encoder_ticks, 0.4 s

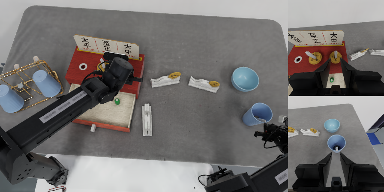R joints -63 63 47 -45 -40 -46, 208 -475 152, 70 -4 -71, -10 -99 -4, 25. L joints -39 91 74 -27 -23 -22, 385 76 193, 74 -10 -67, -12 -99 1, 28. Camera -1 -8 876, 38 0 -92, 5 -100 2
1331,2760,2579,1537,1595,1528,25,1609,3089,2888,1738,1782,1796,28

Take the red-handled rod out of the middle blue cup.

1343,2797,2565,1597,1581,1492,25,1609,3089,2888,1738,1782,1796,30
